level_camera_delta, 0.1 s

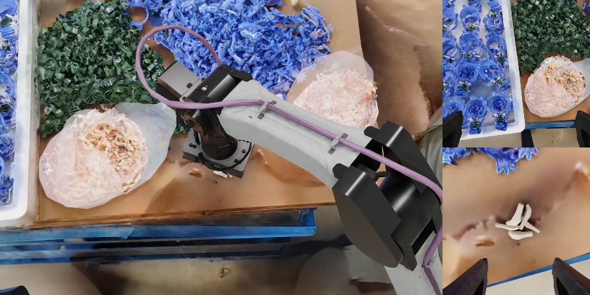R -5 791 275, 0 100 -1, 94 -1 -35, 50. L -352 542 284, 0 87 50, 100 1 -1, 90. Camera 854, 0 93 36, 100 0 0

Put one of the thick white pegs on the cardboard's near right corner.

R501499499500501500499
